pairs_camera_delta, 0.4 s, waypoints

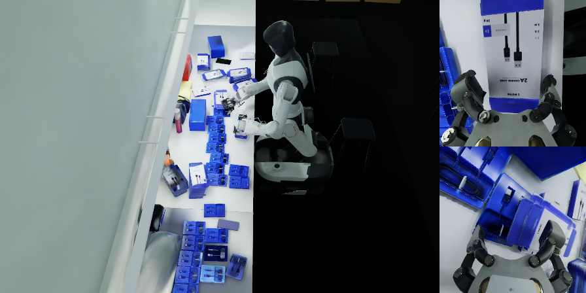R 37 -326 3169, -67 47 58, -42 -88 23, 120. L 179 -121 3013, 0 13 99, 98 18 -3, 119. Camera 2208, -1 -66 -75

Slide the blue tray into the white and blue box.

R: position x=+56 y=-1 z=+3 rotation rx=-0.1 ry=-1.8 rz=-1.9 | L: position x=+0 y=+0 z=+0 grip=-4
